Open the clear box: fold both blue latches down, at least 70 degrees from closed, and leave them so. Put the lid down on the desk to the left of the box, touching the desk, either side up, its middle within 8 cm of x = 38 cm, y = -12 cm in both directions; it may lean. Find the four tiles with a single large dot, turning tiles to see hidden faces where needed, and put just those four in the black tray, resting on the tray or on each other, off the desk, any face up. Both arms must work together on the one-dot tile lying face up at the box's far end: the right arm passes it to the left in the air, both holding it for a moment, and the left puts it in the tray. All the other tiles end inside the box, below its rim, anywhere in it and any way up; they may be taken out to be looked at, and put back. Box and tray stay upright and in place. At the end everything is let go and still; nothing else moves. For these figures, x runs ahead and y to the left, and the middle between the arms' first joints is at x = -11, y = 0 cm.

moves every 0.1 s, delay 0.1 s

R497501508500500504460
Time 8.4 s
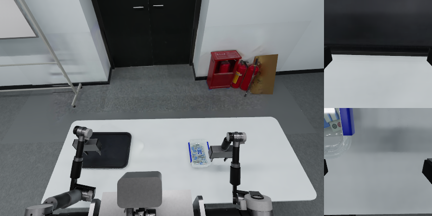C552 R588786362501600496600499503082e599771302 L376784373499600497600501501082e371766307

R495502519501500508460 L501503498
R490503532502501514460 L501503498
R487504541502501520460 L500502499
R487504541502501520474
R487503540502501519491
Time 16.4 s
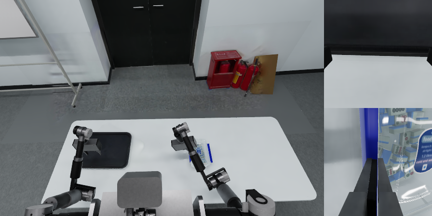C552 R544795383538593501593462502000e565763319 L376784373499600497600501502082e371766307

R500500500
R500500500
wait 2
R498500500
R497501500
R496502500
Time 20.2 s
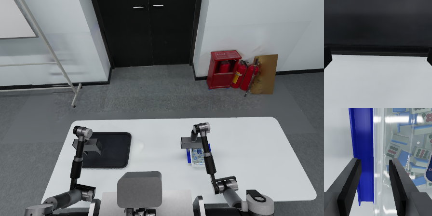C552 R546795383500600499600500502023e575767314 L376784373499600497600501502082e371766307

R501502500
hold
R500502500
R500503500
R500503500
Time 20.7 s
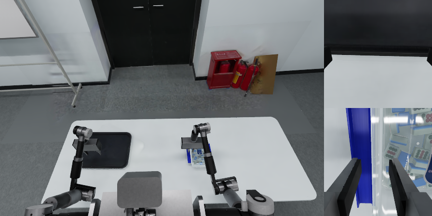C552 R546796383500600500600500502023e575767313 L376784373499600497600501502082e371766307

R501502499
R501502499
R500503500
R500503500
R500502500
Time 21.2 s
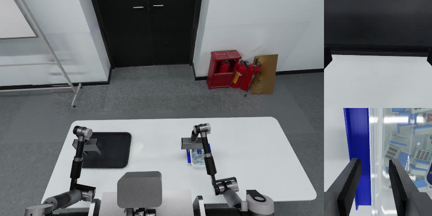C552 R546797383499600500600501501023e575767313 L376784373499600497600501502082e371766307

R500500500
hold
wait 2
R500501500500500500477
R500501500500500500477
R500500500500500500494
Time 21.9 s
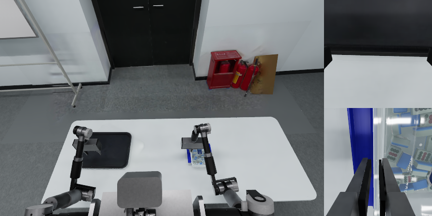C552 R546797383499600500600501501006e575767313 L376784373499600497600501502082e371766307

R500500500500500500494
R500501500500500500494
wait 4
R500495501
R499489502
R493481502
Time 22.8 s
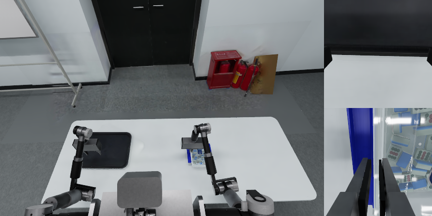C552 R546796383499600499600501502006e574767313 L376784373499600497600501502082e371766307

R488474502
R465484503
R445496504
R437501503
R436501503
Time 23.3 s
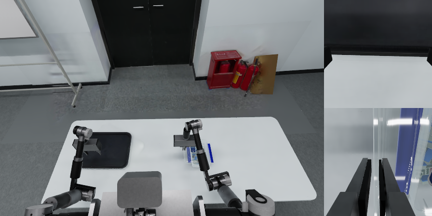C552 R526790384500600499600500501006e562762318 L376784373499600497600501502082e371766307

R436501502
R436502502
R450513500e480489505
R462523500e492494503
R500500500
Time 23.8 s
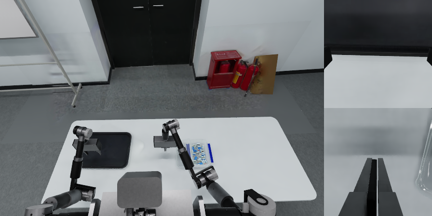C552 R498796384500600500600500502000e548756319 L376784373499600497600501502082e371766307

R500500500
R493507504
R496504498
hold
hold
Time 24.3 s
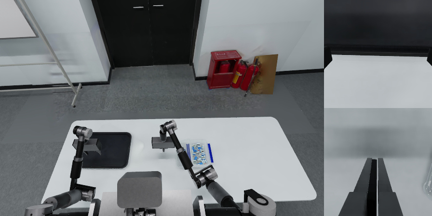C552 R497796384500600500600500502000e548756320 L376784373499600497600501502082e371766307

hold
R510498500500500496523
R521496499500500492523
R536492498500500487508
R549490498500501482500e522497516
R554488499500501479500e526496518
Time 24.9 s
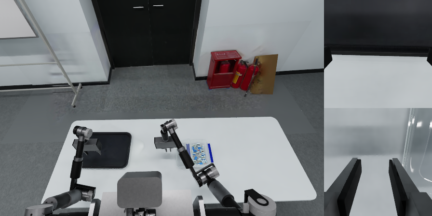C552 R512793383518598499598482501023e552755323 L376784373499600497600501502082e371766307

R558487499500500478500
R555488498500500479500
R555489498500500479500
R543498499500500485500
R532506500501500491500
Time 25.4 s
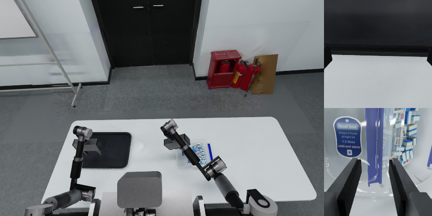C552 R539788383552585500585448501023e563755329 L376784373499600497600501502082e371766307

R520511500500500496500
R512513499
R506508499
R502503500
R500500500
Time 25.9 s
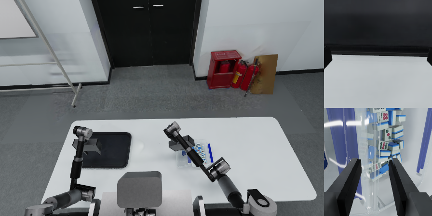C552 R546792383556583500583444500023e568757328 L376784373499600497600501502082e371766307

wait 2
R501501500
R501502500
R501502500
R501502500
R502502500
R502502500
R501502500
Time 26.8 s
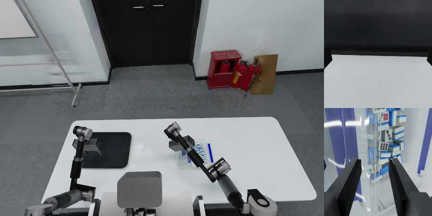C552 R546793383556583500583444500023e569757328 L376784373499600497600501502082e371766307

R501502500
R502502500
R502502500
R501502500
R501502500
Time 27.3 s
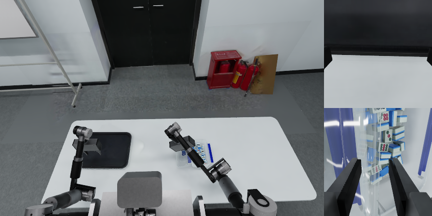C552 R547794383556583500583444500023e569757328 L376784373499600497600501502082e371766307

R502502499
R502502499
R501502500
R501502500
R502502500
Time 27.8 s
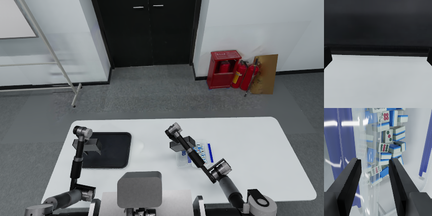C552 R548795383556583500583444500023e570758327 L376784373499600497600501502082e371766307

R502503500
R501503500
R501502500
R500500500
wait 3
R501501500500500500477
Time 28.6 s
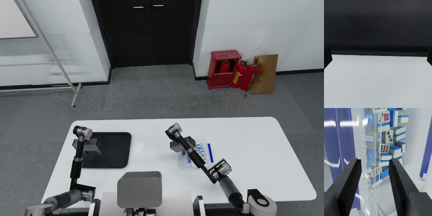C552 R548795383555583500583445500023e570758327 L376784373499600497600501502082e371766307

R501501500500500500477
R500500500500500500494
R500500500500500500494
R500501500500500500494
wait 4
R499496500
R497492500
R488493501500500503494
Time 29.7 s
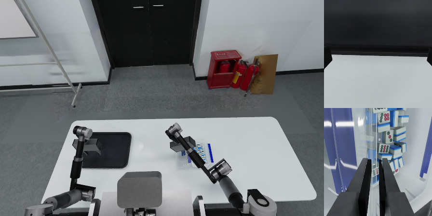C552 R548795383556583500583444500006e570758327 L376784373499600497600501502082e371766307

R481493502500500505494
R474498503500500509494
R469504504501500512494
R472515503501500516494
R477523502500500518494
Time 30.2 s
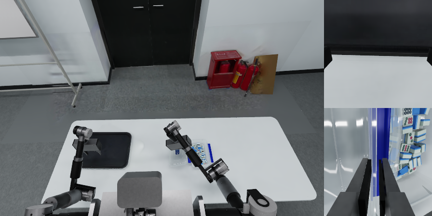C552 R534796384538592501592461502006e566758326 L376784373499600497600501502082e371766307

R482527500500500518494
R482529500500500520494
R486528500500501518494
R489526500500501515494
R494520499499500510495
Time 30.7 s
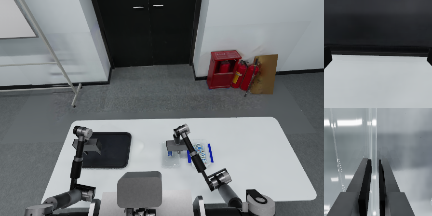C552 R524810385506600500600494501006e568764317 L376784373499600497600501502082e371766307

R499514498499500507495
R501507499500500503495
R502502500
hold
hold
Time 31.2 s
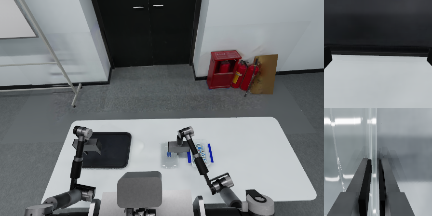C552 R524813385500600500600500502006e570766314 L376784373499600497600501502082e371766307

R500500500500501500540
R500500500500501500540
R500500500500500500540
R500500500500500500536
R500500500500500500521
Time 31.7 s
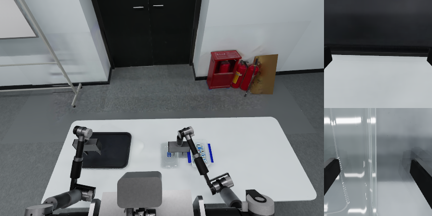C552 R524813385500600500600500501068e570766314 L376784373499600497600501502082e371766307

hold
hold
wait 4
R499489500
R499478500
R499467501
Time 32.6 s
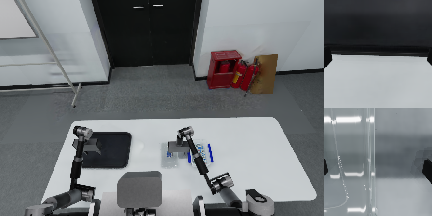C552 R525809384501600499600499501081e569765316 L376784373499600497600501502082e371766307

R498457501
R500453502
R503453503502500500500
R522464503507500500500
R539473504511500500500
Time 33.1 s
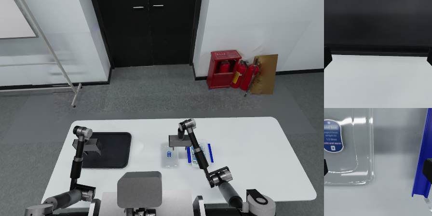C552 R527786385500600504600500502081e572762320 L376784373499600497600501502082e371766307

R552489503512500500500
R558499503513500500500
R559503502512500499500
R555502502512500499500
R540502501509501499500
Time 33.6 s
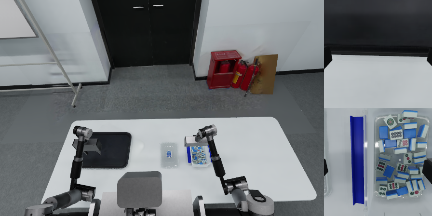C552 R553784388499597525600500502081e590768313 L376784373499600497600501502082e371766307

R527502499505501499500
R513501499
R504501499
hold
hold
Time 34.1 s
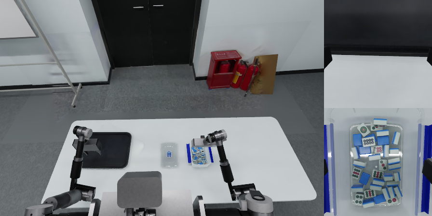C552 R563784389500595532600500501081e599769307 L376784373499600497600501502082e371766307

R499501502499493499460
R498502505498487498460
R498504509496479496460
R496506511494471495460
R497506512494469495474
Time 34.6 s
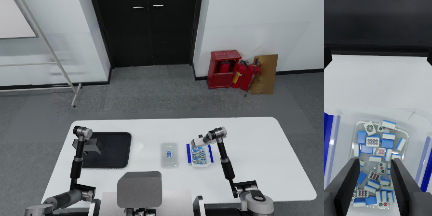C552 R561786391495597525594496534008e602766312 L376784373499600497600501502082e371766307

R497506513494469495492
R496506513493468494500
R496505514493468494500
R496505514494469495500
R496506513494468495500
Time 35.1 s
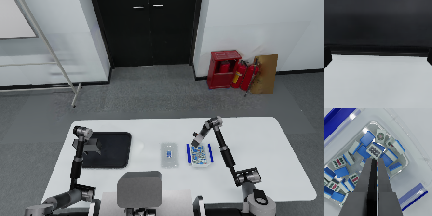C552 R558789397494599511561495579000e605758324 L376784373499600497600501502082e371766307

R497509512494470494500
R497511512495472495500
R497516508496481497500
R498519505498490498500
R499521502499495499500
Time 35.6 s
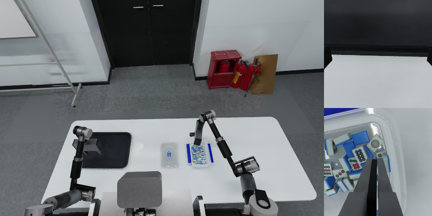C552 R557797403500600500515500599000e604751332 L376784373499600497600501502082e371766307

R500522500
R500522499e494510492
R500522498e494510492
R499522498
R500518499
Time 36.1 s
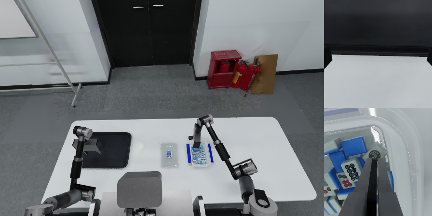C552 R556807403500600500514500599000e602754330 L376784373499600497600501502082e371766307

R500510499
R500503499
hold
hold
R501503500
R501507500
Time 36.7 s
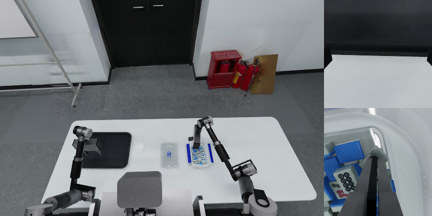C552 R556811403500600500514500599000e602755329 L376784373499600497600501502082e371766307

R500507500
R500505499
R499502497500497500500
R497501494500494500500
R497501491500492500500
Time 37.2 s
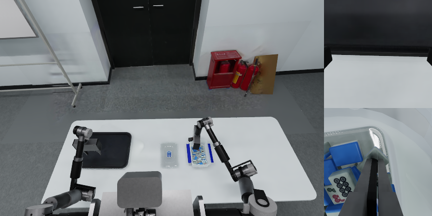C552 R556813403500600501511499599000e602756328 L376784373499600497600501502082e371766307

R496501489500490500500
R496501488500490500500
R497501488500490500500
R497501489500491499500
R498501491499493499500
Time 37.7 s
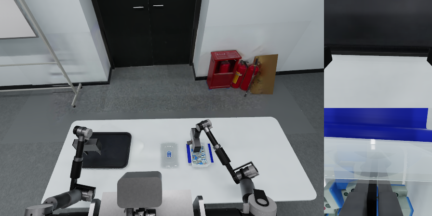C552 R553812397499600501491499600000e604757326 L376784373499600497600501502082e371766307

R499501496499496500500
R500500499500498500500
R499500502500493500500
R498501505500487500500
R498500506500485500500
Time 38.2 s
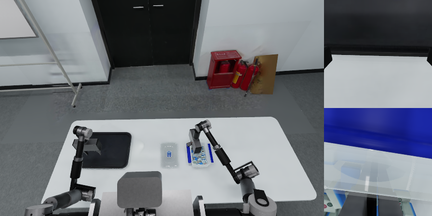C552 R552813396499600500477500597000e605756327 L376784373499600497600501502082e371766307

R499500507500485500500
R500500505500491500500
R499500504500492500500
R498501504500489500500
R499500505500490500500
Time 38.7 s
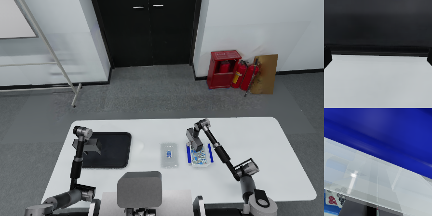C552 R551813399499600500456500590000e605754329 L376784373499600497600501502082e371766307

R499500504500491500500
R499500504500492499500
R500500503500494499500
hold
R500499500
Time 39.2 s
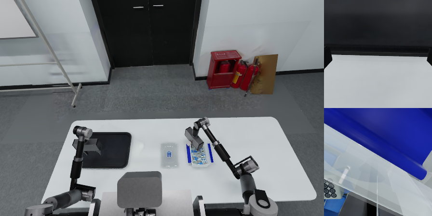C552 R551813401500600500446500584000e605752331 L376784373499600497600501502082e371766307

R500492500
R500486500
R500490501e497501500
R500498501e496503498
R500502499
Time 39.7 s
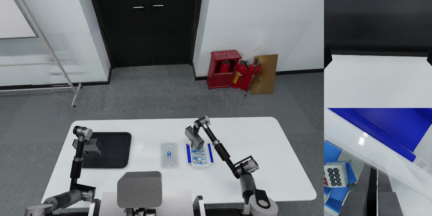C552 R552809401500600501446500584000e604752332 L376784373499600497600501502082e371766307

hold
hold
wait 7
R500495500
R500491500
R500490500
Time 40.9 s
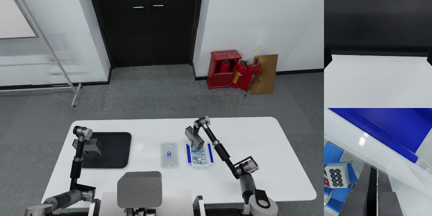C552 R552808400500600500445500584000e604752332 L376784373499600497600501502082e371766307

R500490501
R500494501
hold
hold
hold
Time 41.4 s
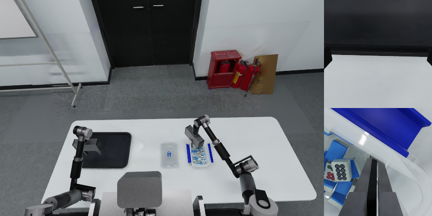C552 R551806400501600500445500583000e604752332 L376784373499600497600501502082e371766307

R500500499500506500515
R500501499500511500515
R501501499500518500506
R502500499500524500500
R501500499500527500500
R501500499500529501500
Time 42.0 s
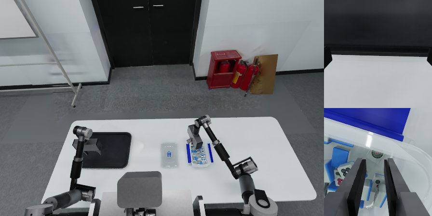C552 R553806400501600500481500598015e602754331 L376784373499600497600501502082e371766307

R501501498500527501500
R501503498500525500500
R500506499500516500500
R500509499500508500500
R500505500500504500500
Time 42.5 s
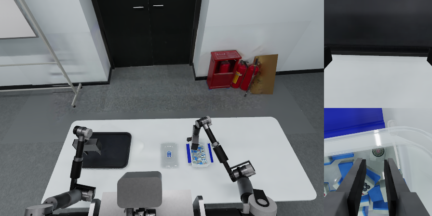C552 R553807400501600500517500599015e599756328 L376784373499600497600501502082e371766307

hold
hold
hold
R501502501500501500508
R502504503500502500508
R501505502
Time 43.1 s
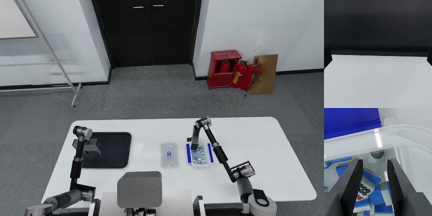C552 R554809400501600500520500598021e599757328 L376784373499600497600501502082e371766307

R500506500
R500506500
R500507500
R500504499
hold
